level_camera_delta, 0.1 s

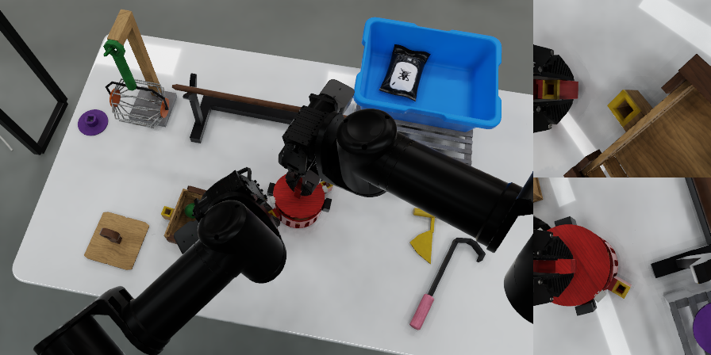R 70 787 320, 2 100 2, 86 0 -51, 14. L 1 868 275, 29 94 17, -50 0 87, 20. Camera 896, 0 92 39, 100 0 0

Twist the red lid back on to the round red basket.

R498502498507500495486 L500500500500500500488
